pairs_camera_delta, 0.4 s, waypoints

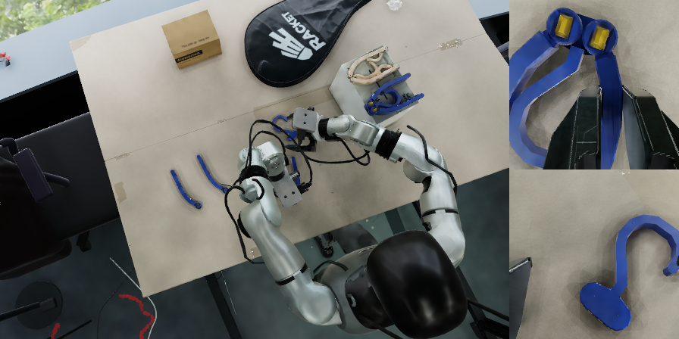R 93 -100 933, -76 2 65, 13 -97 18, 76. L 68 64 913, 19 54 82, -88 47 -10, 10. Camera 942, 0 -18 -98

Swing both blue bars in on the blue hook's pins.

R: position x=+0 y=+0 z=+0 rotation rx=-0.1 ry=+0.0 rz=+0.0 grip=-1 | L: position x=-1 y=+3 z=+16 rotation rx=+0.0 ry=-0.3 rz=+0.2 grip=-10
